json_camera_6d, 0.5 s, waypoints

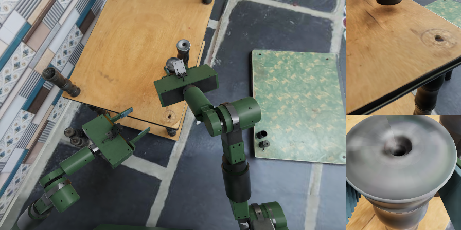R 4 -145 575, -25 -57 78, 94 -33 6, 46. L -118 20 619, 70 -52 49, 67 70 -23, 86. Base. Camera 1009, -4 -29 -96
{"right": {"position": [0.004, -0.145, 0.575], "rotation": [-0.224, -0.754, -0.617, 0.942, -0.330, 0.062], "gripper": 0.046}, "left": {"position": [-0.118, 0.020, 0.619], "rotation": [0.225, -0.488, -0.843, 0.673, 0.704, -0.227], "gripper": 0.086}, "base": [0.000, 0.000, 0.000]}

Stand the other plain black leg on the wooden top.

{"right": {"position": [0.005, -0.144, 0.578], "rotation": [-0.222, -0.753, -0.619, 0.942, -0.329, 0.063], "gripper": 0.002}, "left": {"position": [-0.118, 0.020, 0.619], "rotation": [0.226, -0.488, -0.843, 0.673, 0.704, -0.227], "gripper": 0.086}, "base": [0.000, 0.000, 0.000]}
